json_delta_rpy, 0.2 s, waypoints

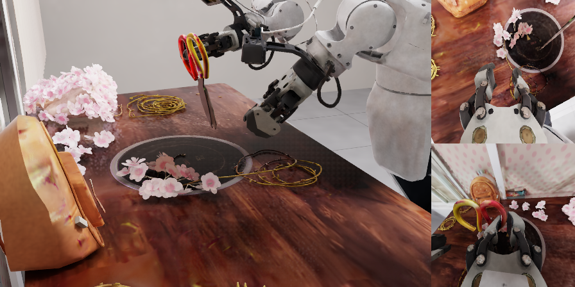R 428 -185 238, 97 14 -20, 10 -98 -18, 12. L 377 37 158, 59 -36 -72, -43 -90 9, 35. Camera 747 725 438, -36 -85 -38, -92 39 0

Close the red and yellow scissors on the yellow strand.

{"right": {"position": {"x": -10.9, "y": 25.9, "z": -6.8}, "rotation": {"roll": 0.8, "pitch": -2.8, "yaw": -1.1}, "grip": 0.00}, "left": {"position": {"x": -5.8, "y": 7.2, "z": 22.8}, "rotation": {"roll": -0.8, "pitch": -5.5, "yaw": -6.5}, "grip": 0.30}}
